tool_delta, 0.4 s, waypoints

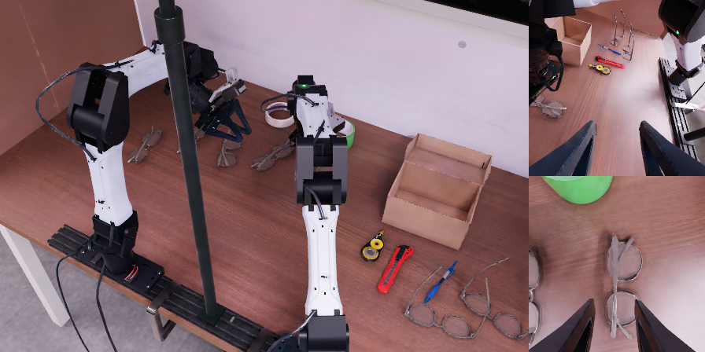R 134 938 980, 23 94 24, 73 0 -68, 36. L -51 765 872, 77 45 -46, -37 -27 -89, 40. Camera 1021, 0 72 70, 100 0 0

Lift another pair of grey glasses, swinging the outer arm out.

R504506560498499503499 L500500500500500500499
